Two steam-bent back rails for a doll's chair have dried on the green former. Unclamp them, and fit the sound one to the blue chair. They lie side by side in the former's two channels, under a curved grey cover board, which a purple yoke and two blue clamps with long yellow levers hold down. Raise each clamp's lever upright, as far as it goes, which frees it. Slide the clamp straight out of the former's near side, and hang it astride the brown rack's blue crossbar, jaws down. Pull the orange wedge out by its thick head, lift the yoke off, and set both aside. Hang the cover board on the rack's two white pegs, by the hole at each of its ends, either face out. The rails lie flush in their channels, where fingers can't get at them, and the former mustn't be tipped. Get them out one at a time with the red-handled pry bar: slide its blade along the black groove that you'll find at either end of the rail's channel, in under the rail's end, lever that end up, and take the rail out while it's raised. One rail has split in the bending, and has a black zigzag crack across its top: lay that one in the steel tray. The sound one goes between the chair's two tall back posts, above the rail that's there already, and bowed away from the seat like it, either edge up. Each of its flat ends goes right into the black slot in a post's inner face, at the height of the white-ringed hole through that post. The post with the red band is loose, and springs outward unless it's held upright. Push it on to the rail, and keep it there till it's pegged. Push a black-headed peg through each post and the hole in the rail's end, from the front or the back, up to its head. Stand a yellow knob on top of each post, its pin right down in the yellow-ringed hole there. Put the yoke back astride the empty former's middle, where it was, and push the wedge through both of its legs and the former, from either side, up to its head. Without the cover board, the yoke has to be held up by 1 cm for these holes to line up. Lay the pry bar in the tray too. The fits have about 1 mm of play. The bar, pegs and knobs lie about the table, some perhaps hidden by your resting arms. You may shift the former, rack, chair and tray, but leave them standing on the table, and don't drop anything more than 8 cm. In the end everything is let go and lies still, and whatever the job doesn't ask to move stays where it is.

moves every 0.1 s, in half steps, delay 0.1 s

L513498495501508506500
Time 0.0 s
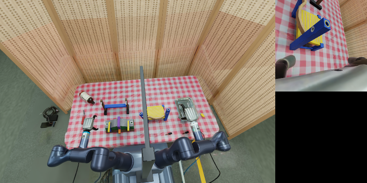C556 R577774383432555549499433574096e614722304 L402794366541582540483464592095e382713290

L525496492503518512500
L535494487504526519460
L536492483508528525460
L538494480508528525467
L536494480508528523487
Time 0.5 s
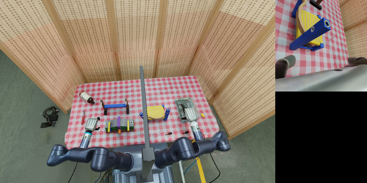C556 R577774383432555549499433574096e614722304 L409793363535587536506460591051e382712291

L532494479508528523494
L530494479510526525500
L528496479510526525500
L528496479510526525500
L524496480512526525500
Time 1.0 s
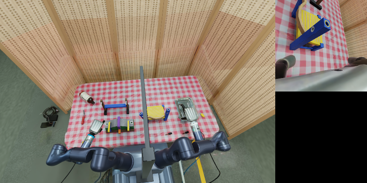C556 R577774383432555549499433574096e614722304 L417791358523590536536458583040e382711291

L526496481512526525500
L524498480510526525500
L522498480510526525500
L520500480512526525500
L518500482512524525500
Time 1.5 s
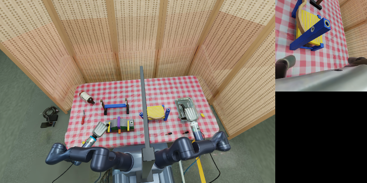C556 R577774383432555549499433574096e614722304 L422791353510590541563462567040e382710292

L518500484512524525500
L518502484510526525500
L516504483510528523500
L511502487512526523500
L511502487512526525500
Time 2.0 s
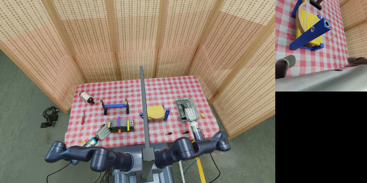C556 R577774383432555549499433574096e614722304 L426791349500587550584473547040e382708294

L511504489510526523500
L507504493505516515500
L503504494507518515500
L505504492510524519500
L505506494510528523500
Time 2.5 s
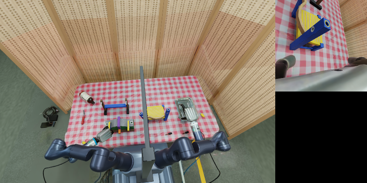C556 R577774383432555549499433574096e614722304 L428791347496582557595485528040e383706297

L505506494510530523500
L500506498508526519500
L498506498507522515500
L498504498503512508500
hold
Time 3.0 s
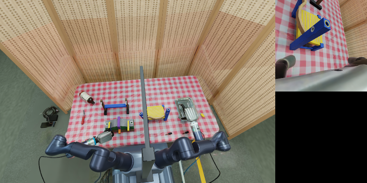C556 R577774383432555549499433574096e614722304 L429793346496577564600499507040e384704301

hold
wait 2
L501514512
L502526524
L503528528
L504526524
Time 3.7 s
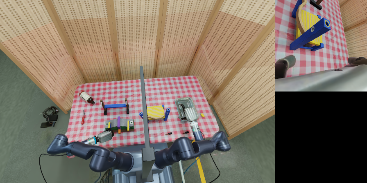C556 R577774383432555549499433574096e614722304 L429796349496577564600501506040e384706303

L503516514500500498471
L501504506500500498471
L502498502500500498490
hold
hold
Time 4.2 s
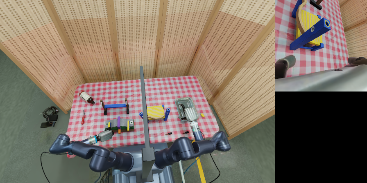C556 R577774383432555549499433574096e614722304 L429799351496577564600500506014e385709304

hold
L501488506
L501478508
L501470512
L501468514
L498470518
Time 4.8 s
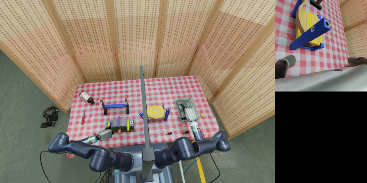C556 R577774383432555549499433574096e614722304 L429796352497578563600500505014e385706305

L498470522
L499470526
L499470528
L499472530
L499472534
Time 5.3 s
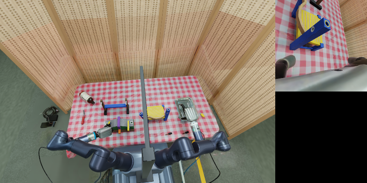C556 R577774383432555549499433574096e614722304 L428791355497578562600500505014e386701307

L498474536
L498476536
L498478538
L498480540
L496484540
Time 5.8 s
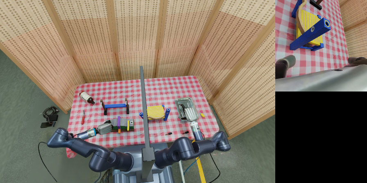C556 R577774383432555549499433574096e614722304 L428787361497578562600500505014e387698309

L496486538
L496490538
L496494538
L494500538
L494504536
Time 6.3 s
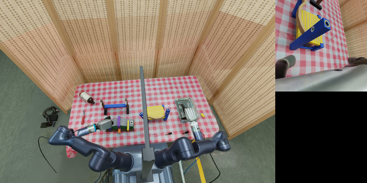C556 R577774383432555549499433574096e614722304 L428785369498577563600499505014e388698312

L495510534
L495514530
L494512516500498504530
L496510504500498504530
L498506500500500502517
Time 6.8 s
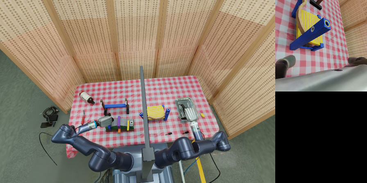C556 R577774383432555549499433574096e614722304 L428786375497577564600500505027e390700315

L498502500500500500505
hold
hold
hold
L501510470
L502520442
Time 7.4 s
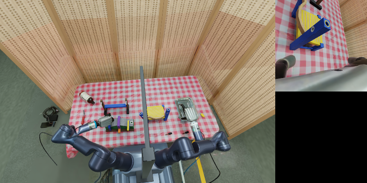C556 R577774383432555549499433574096e614722304 L428786374497576565600500505034e389700314

L499520448
L496532457
L500542460
L502546456
L501536466
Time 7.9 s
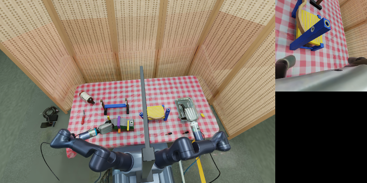C556 R577774383432555549499433574096e614722304 L428794362497576565600500505034e387705310

L498522480
L500518482
L500518484
L500520482
L499514486
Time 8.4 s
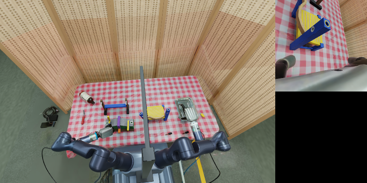C556 R577774383432555549499433574096e614722304 L429799357497576564600500505034e386710307

L499512488
L499510490
L499510492
L499510492
L499510490
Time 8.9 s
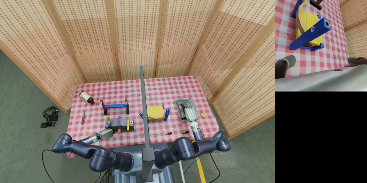C556 R577774383432555549499433574096e614722304 L429802355497577564600500506034e386713306

L499506494
L498504498
hold
hold
hold
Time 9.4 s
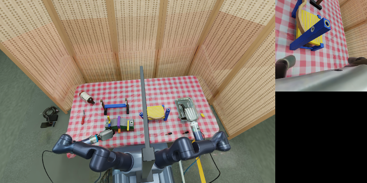C556 R577774383432555549499433574096e614722304 L429803354497576564600500505034e387714305

hold
L498500504
L499500510500504498500
L499500514
L501500514504506500500
L501500508
L502498504
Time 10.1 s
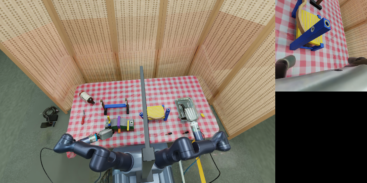C556 R577774383432555549499433574096e614722304 L428803356498576565600499503034e387716307

hold
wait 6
L501510510
L500520518
L502522520
L504520519
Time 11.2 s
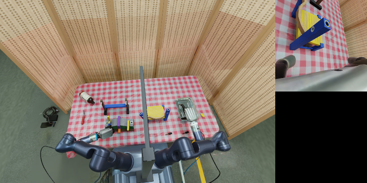C556 R577774383432555549499433574096e614722304 L428806358499576565600500502034e388718308

L503512512500500498464
L501504506500500498464
L500500502500500500487
L500500502500498500487
L502500502500498500487
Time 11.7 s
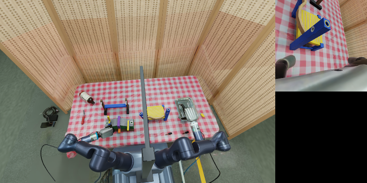C556 R577774383432555549499433574096e614722304 L428808360500576565600499502018e390721308

L501502488
L500502476
L500502460
L500502456
L500502460
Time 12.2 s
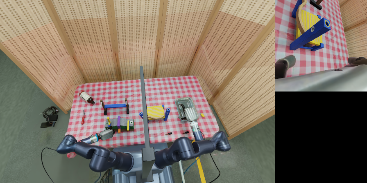C556 R577774383432555549499433574096e614722304 L429808356499576565600499503018e389721306

L501502474
L500500478
L500500478
L500502478
L500502482
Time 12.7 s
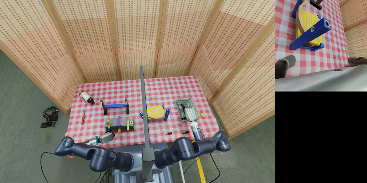C556 R577774383432555549499433574096e614722304 L429808350499576565600499503018e387720303

L500500482
L500500482
L500502482
L499502486
L499500492
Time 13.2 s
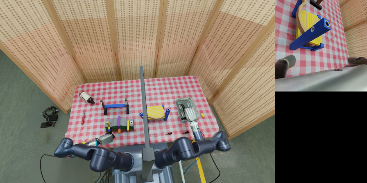C556 R577774383432555549499433574096e614722304 L429808347499576565600499503018e387720302

L500498496
hold
hold
hold
hold
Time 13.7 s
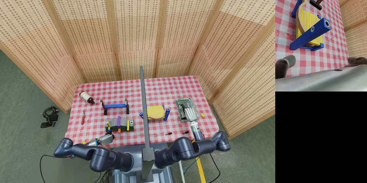C556 R577774383432555549499433574096e614722304 L429808346499576565600499503018e386719301

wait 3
L494484495494490497490
L491468491487480493490
L487454493481474488490
L484450496479472486490
L486452503479470486490
L485454507479470486490
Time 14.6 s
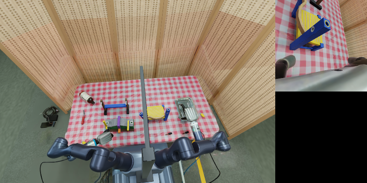C556 R577774383432555549499433574096e614722304 L427798344495585553597491523018e384708299

L489456511480470484490
L488458517481470484490
L492460521482470482490
L494462523484470482490
L497462530484472482490
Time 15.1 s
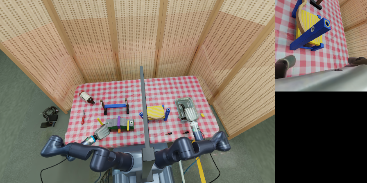C556 R577774383432555549499433574096e614722304 L424788347498594535585484550018e383695298

L499464532484472482490
L498466536486472482490
L500470536486470480490
L502472540486470480490
L506472541486470479490
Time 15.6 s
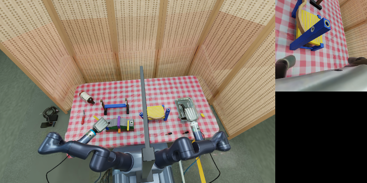C556 R577774383432555549499433574096e614722304 L424780354507598520565480574018e385685300

L506474543488470481490
L508478545488470481490
L509480547488470479490
L509480547488470479490
L511482549490470479490
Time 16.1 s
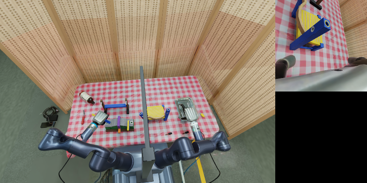C556 R577774383432555549499433574096e614722304 L425775365521597512538480591018e388680303

L513484552490468479490
L515488552490468477490
L517490550492468477490
L517492550492468479490
L519492552492468479490
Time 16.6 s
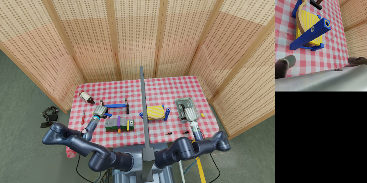C556 R577774383432555549499433574096e614722304 L427772377535593512506485599018e392678309

L519494554494468479490
L519496552496466480490
L519498552498466480490
L519498552498466480490
L519502550498464482490
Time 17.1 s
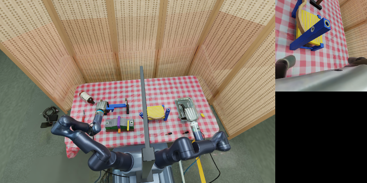C556 R577774383432555549499433574096e614722304 L431772389546586520474491596018e398681321

L519502548498464484490
L521506546500464484490
L519506546502464484490
L522510540502464484490
L522510538504464484490
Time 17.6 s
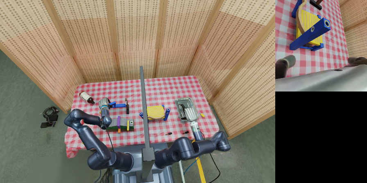C556 R577774383432555549499433574096e614722304 L434774401549580535443498582018e408687333

L523512534505462486490
L521514530505462488490
L524516524505462490490
L522516522505462492490
L524518517507464495490
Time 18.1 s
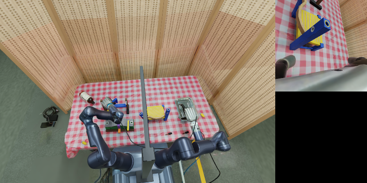C556 R577774383432555549499433574096e614722304 L438777408541573555419502558018e421697342

L525520511509464495490
L520514504504478496490
L516512500504482498490
L512508501506478501490
L518514498506480499490
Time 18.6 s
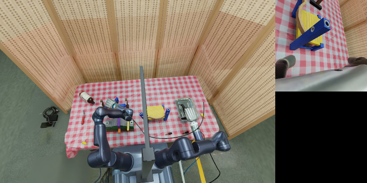C556 R577774383432555549499433574096e614722304 L441781410527569567407501536018e435707346

L516508500504486498490
L512508497504488500490
L512508497506488501490
L513510493504486500490
L511508495502488500490
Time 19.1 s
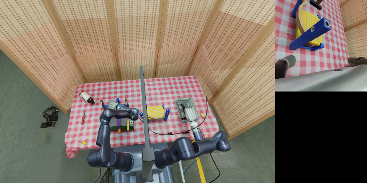C556 R577774383432555549499433574096e614722304 L443783410518566573403500523018e444713346

L508502499
L506500501
hold
hold
hold
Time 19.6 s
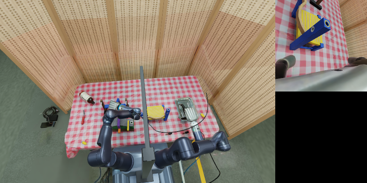C556 R577774383432555549499433574096e614722304 L444784410515566574402500520018e448715346

hold
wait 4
L502516498
L504530498498502500490
L504542500
L498538502
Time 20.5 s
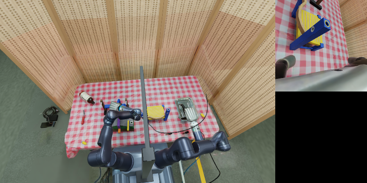C556 R577774383432555549499433574096e614722304 L445787410515566574402500520018e449717345

L498534500
L498520500
L498516500
L498516500
L498518500
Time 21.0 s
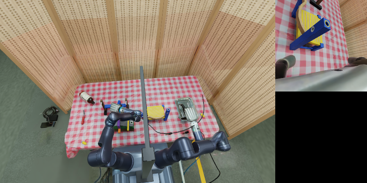C556 R577774383432555549499433574096e614722304 L446794410516566573402500520018e451721344

L498516500
L498514500
L498516500
L498514502
L498510500
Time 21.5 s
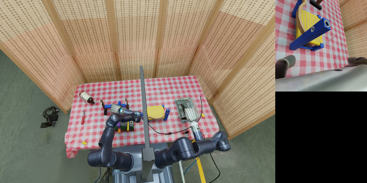C556 R577774383432555549499433574096e614722304 L446797410516566573402500520018e452724343

L498504500500500500522
L498502500500500500522
L496502502500500500515
L496502500500500500506
hold
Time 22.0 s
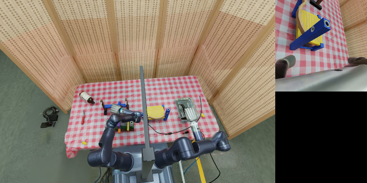C556 R577774383432555549499433574096e614722304 L445798410516566574402500520030e453725342

hold
hold
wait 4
L496482483500502500500
L491464467500506500500
L488466483498518502500
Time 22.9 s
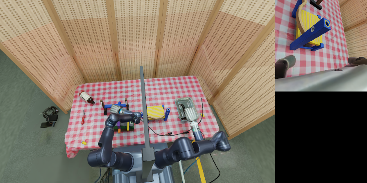C556 R577774383432555549499433574096e614722304 L446796407517566573402501522031e449723343

L491478505496532502500
L497484514496538502505
L499484512496538504505
L501486506497538506500
L502486502497540508500
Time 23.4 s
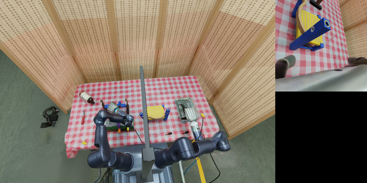C556 R577774383432555549499433574096e614722304 L445791408536569563413500549032e434714345

L502486496497540510500
L502484496499538512500
L503486490501536514500
L505486486501536514500
L506486482500538516500
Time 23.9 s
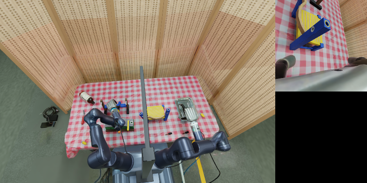C556 R577774383432555549499433574096e614722304 L446787406548574548435493576032e424706343

L504486482502538518500
L504486478504536520500
L506488477504534520500
L506488477504534520500
L505488474504534520500
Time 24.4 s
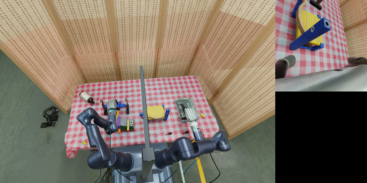C556 R577774383432555549499433574096e614722304 L448784401548581534465483592032e418700341

L507488471506532523500
L507490471506532523500
L507490471508532523500
L505490470508532525500
L507492469508530525500
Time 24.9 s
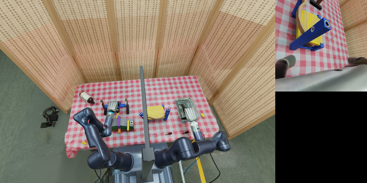C556 R577774383432555549499433574096e614722304 L449781393539589525497474596032e416696340

L509490469510530525500
L511492467510530523500
L511492469510530523500
L511494469512530525500
L511496467512530525500
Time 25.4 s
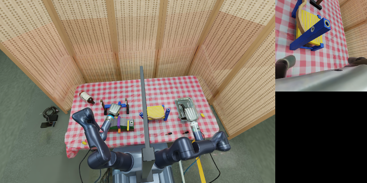C556 R577774383432555549499433574096e614722304 L451780385524594524529469591032e416696340

L516500465510530523500
L516500465512530523500
L518500466512530525500
L518504464512528523500
L518506466512528523500
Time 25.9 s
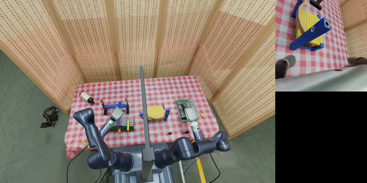C556 R577774383432555549499433574096e614722304 L453779377509595530558471576032e417698340

L518508464512528523500
L520508464512530523500
L524510464512530521500
L523512466514530521500
L524514464514530521500
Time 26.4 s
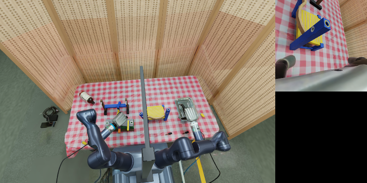C556 R577774383432555549499433574096e614722304 L457781368497591541581478554032e420702342

L524516462514530520500
L526518462512530519500
L526522460512532519500
L528522459514532518500
L519514474507520509500
